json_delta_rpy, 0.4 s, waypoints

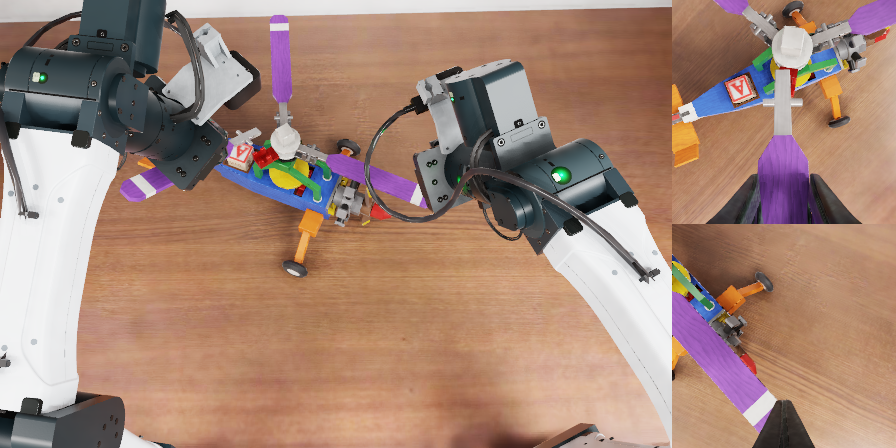R 346 -101 257, 53 21 -82, 37 -93 0, 0. L 348 152 299, 29 -27 -92, -71 -70 -2, 25. Camera 24 20 904, 36 0 -93, -3 -100 -1

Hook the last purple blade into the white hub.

{"right": {"position": {"x": -0.4, "y": 0.4, "z": -0.3}, "rotation": {"roll": -0.2, "pitch": 0.1, "yaw": 0.5}}, "left": {"position": {"x": 12.8, "y": 2.7, "z": -29.7}, "rotation": {"roll": -1.3, "pitch": 1.3, "yaw": -10.2}, "grip": 0.00}}
